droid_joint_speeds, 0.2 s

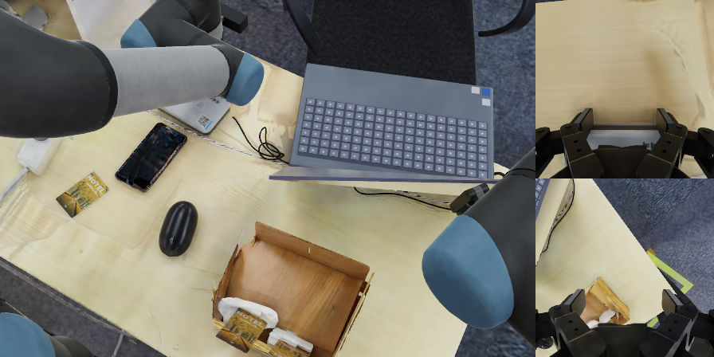R joints -204 -116 115 -90 -89 18, 337 -248 304, 1 1 -100, -66 -75 -2, 85. L joints -189 -60 103 -133 -90 -1, 613 295 17, 0 0 -100, -13 -99 0, 70. Camera 12 -120 984, 42 20 -88, 43 -90 0

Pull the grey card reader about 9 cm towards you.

[0.00, 0.00, 0.00, 0.00, 0.00, 0.00, 0.00, -0.01, -0.01, 0.01, 0.01, 0.00, -0.03, 0.18]
